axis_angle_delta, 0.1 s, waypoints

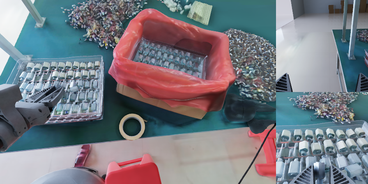R 617 -171 106, 81 -15 -57, -15 -99 5, 26. L 341 273 276, 94 3 -35, 2 -100 -3, 119. Camera 365 -429 547, 45 -10 -89, -10 -99 6

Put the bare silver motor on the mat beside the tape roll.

right position: 0.0 0.0 0.0; rotation: -0.81 0.34 0.49 0.5; gripper: 2.2
